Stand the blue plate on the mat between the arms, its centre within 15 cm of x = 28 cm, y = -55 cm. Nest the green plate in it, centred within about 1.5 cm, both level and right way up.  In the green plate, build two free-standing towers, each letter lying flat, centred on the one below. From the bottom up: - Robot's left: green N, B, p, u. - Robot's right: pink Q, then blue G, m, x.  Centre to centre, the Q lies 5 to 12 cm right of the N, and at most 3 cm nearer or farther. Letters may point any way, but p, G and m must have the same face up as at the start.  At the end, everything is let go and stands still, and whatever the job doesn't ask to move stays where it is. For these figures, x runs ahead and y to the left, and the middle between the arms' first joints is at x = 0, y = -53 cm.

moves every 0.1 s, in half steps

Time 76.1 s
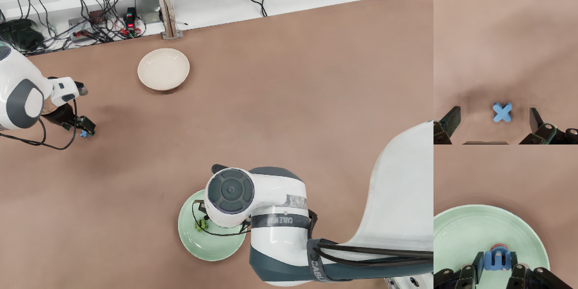C568 R503678265500600500596500471036e590533257 L380687336500600500597500477084e382547246

hold
hold
hold
R502502498500500498517 L500500502500500500460
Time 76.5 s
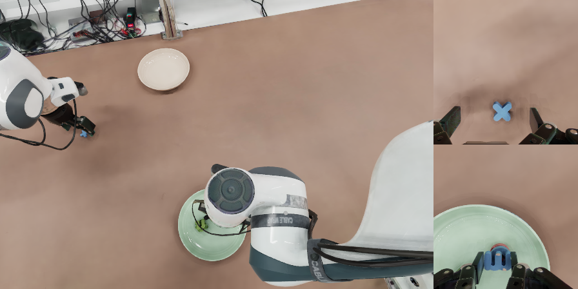C568 R503678265500600500596500471036e590533257 L380687336500600500597500477083e382547246

R502502498500500498517 L500500502500500500460
R502488498500500498517 L500500502500500500460
R502476498500500498513 L500500502500500500460
R517446508 L500500502500500500460
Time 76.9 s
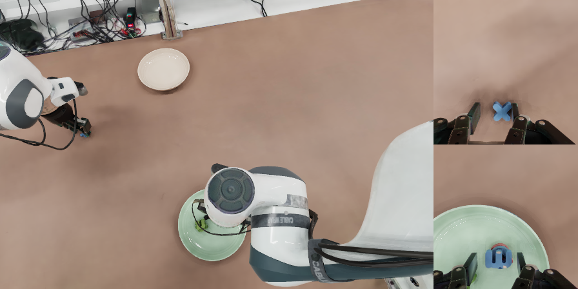C568 R503677265500600500596500471052e591532256 L380687336500600500597500477033e382547246

R531418517 L500500502500500500460
R569414542 L500500502500500500476
R603420562 L500500502500500500478
R638440580 L500488502500500500478
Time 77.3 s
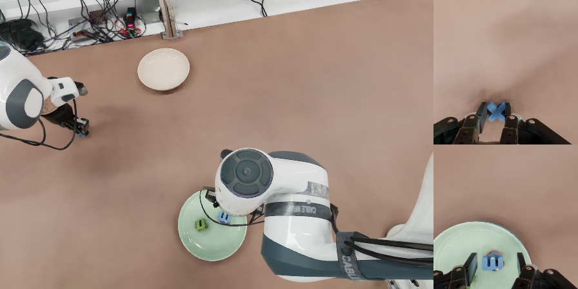C568 R511666272501600502595500470052e601526253 L380687336500600500597500477023e382547246

R658456591 L500474502500500500478
R665466594 L504438499
R662470593495496503500 L507406497
R654468592497496503500 L533384481
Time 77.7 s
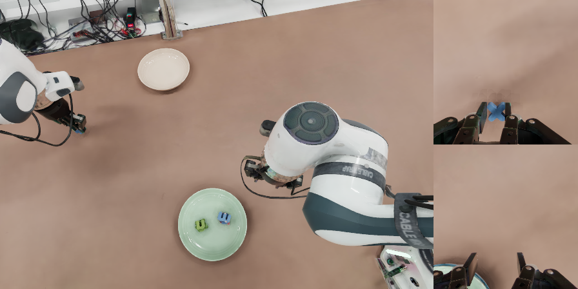C568 R535661288503600501595498470052e617521249 L381679337501600500597499477023e382543242

R647468592497496505500 L560374462
R629468582497496505500 L599408432
R615470571497496505500 L627444409
R581476549497496505500 L642480394499500506490
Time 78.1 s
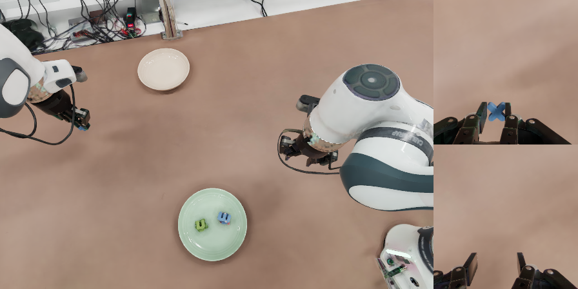C568 R556658302502600501595499470052e628519245 L397664329503600500597497477023e385534232

R555480531497496503500 L647500393498500508490
R526484514497496503500 L643506399503500507490
R507488504497494503500 L639504408505500507490
R500490502497494503500 L638502412507500506490
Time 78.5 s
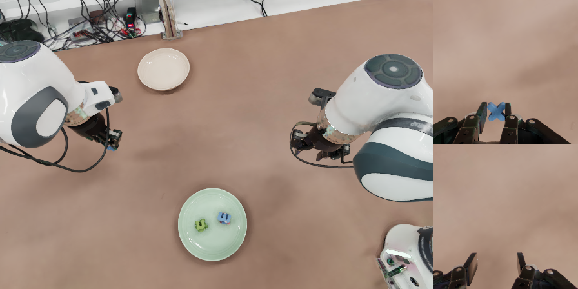C568 R561657304501600501595499470052e632519243 L422665313502600497597497477023e391530224

R498490502497494503500 L638498414507500506490
R497490503497496503500 L640496416507500506490
R497490503497496503500 L640496416507500506490
R497490503 L641496419507500504490
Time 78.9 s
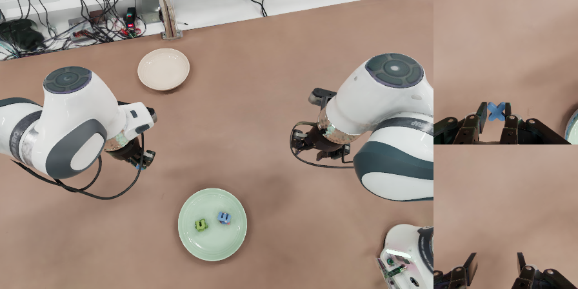C568 R561657304501600501596500471052e632518243 L445665298501600497597498477023e396529219

R497492503 L643498419507500504490
R498494502 L643498421507500504490
R498496502 L644500423507500504490
L649500427508500502490
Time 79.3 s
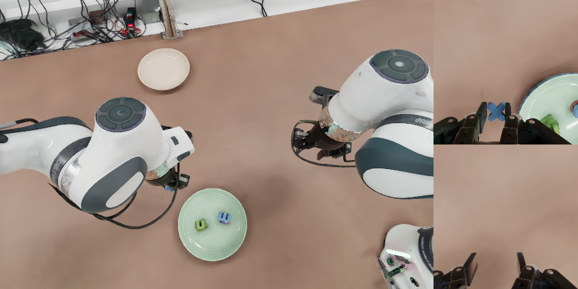C568 R561656305500600500596500472052e633518242 L467664282501600497597498476023e402529215

L654502432508500502490
L652508442508500502490
L649516449505498503490
L627528463
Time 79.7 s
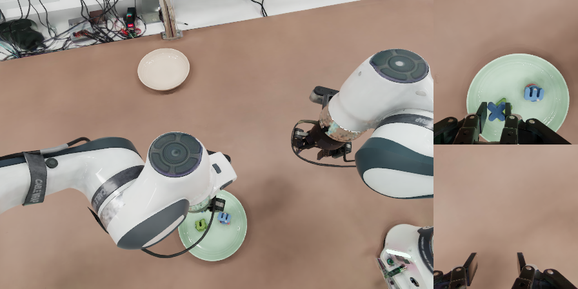C568 R561656305500600500596500472052e633518242 L489663268502600498597498476023e408530213

L608540473
L580550489
L562556499
L543554510
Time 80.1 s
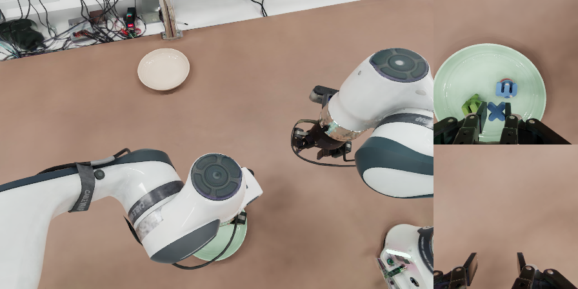C568 R561656305500600500596500472052e633518242 L499668262500600497597499476023e415534215

L533552516
L527544518506500499490
L524538520506500499490
L522530519506500499490
